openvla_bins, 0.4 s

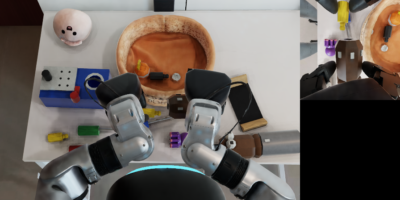R 89 9 824, -12 38 92, -5 -92 38, 49, tips -17 55 129, -18 113 126, -50 44 58. L -17 24 819, 36 49 79, -11 -82 56, 17, tips 8 72 122, 10 95 128, 46 41 54. Camera 849, -3 -40 -92

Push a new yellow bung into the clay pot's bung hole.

128 128 128 128 128 128 5 128 128 128 128 128 128 128 128 128 127 128 128 127 128 128 0 128 128 128 128 128 128 128 128 128
